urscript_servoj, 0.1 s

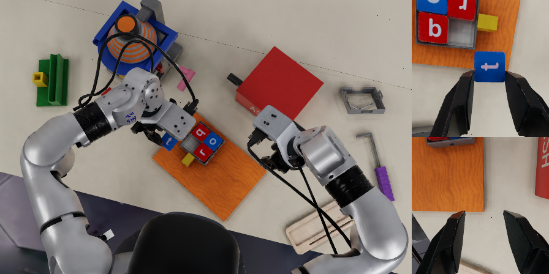R joints -92 -67 73 -5 68 69 37, 268 -117 88, 1 36 -93, 85 -50 -18, 39. L joints -79 53 -67 9 -15 20 -79, 266 97 71, -28 -26 -92, -91 37 17, 29. Camera 85 -28 911, 23 5 -97, 21 -98 0
servoj([-1.6115, -1.1714, 1.2825, -0.0880, 1.1874, 1.1974, 0.6496]) # right
rq_move(134) # right
servoj([-1.3792, 0.9311, -1.1764, 0.1607, -0.2577, 0.3532, -1.3783]) # left
rq_move(164) # left

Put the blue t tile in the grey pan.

servoj([-1.6167, -1.1662, 1.3022, -0.0846, 1.1515, 1.1821, 0.6829]) # right
rq_move(135) # right
servoj([-1.4391, 0.8383, -1.1934, 0.2138, -0.2324, 0.3802, -1.4035]) # left
rq_move(199) # left
